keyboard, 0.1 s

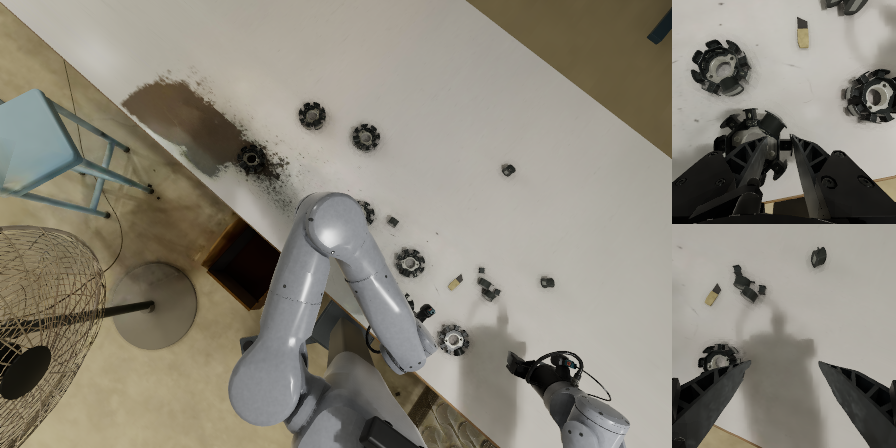R 476 887 -233, 8 97 24, 95 0 -31, 78. L 190 956 -133, 18 97 14, 63 -1 -77, 27. Camera 1015, 0 99 12, 100 0 0

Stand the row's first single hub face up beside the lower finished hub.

L> a11 f4 w10 x27
